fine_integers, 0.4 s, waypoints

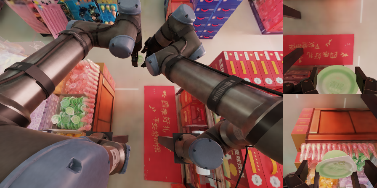R 470 5 442, -1 50 -87, -100 -1 0, 87. L 469 42 436, 0 0 -100, 100 0 0, 61. Camera 74 -6 1017, 32 2 -95, 2 -100 -2
47018,546,44226,-19374,19211,5236,8695,46895,4185,43598,22161,22240,-22,6114

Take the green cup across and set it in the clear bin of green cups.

47010,511,45638,-19381,19159,5226,8720,46933,4169,44490,22237,22136,-19,4614
